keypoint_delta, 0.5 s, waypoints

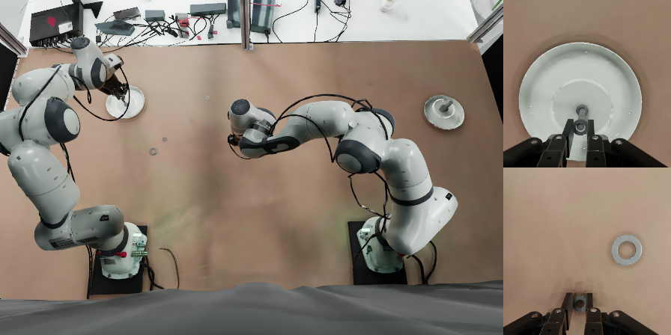R -45 1288 548, 1 100 -1, 100 -1 3, 19. L -614 1226 773, 0 100 0, 100 0 2, 19. Camera 1309, 0 95 33, 100 1 0

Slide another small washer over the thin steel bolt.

R500500500519500501481500499 L499507501481499499518499500
